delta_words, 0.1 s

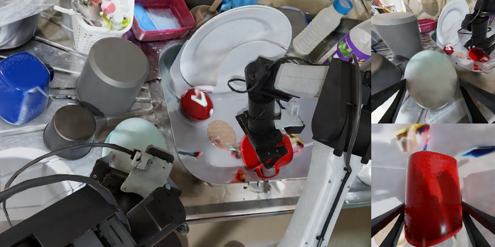R 532 779 471, 49 86 -17, 22 -30 -93, 97. L 189 651 304, 20 42 88, 98 -2 -21, 98. Camera 695, 34 79 50, 92 -40 0

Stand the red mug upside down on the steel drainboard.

R right 5 down 11 away 2 ccw 1 tipright 1 open 1 L left 7 down 9 near 8 tipnear 2 ccw 1 tipleft 2 open 1
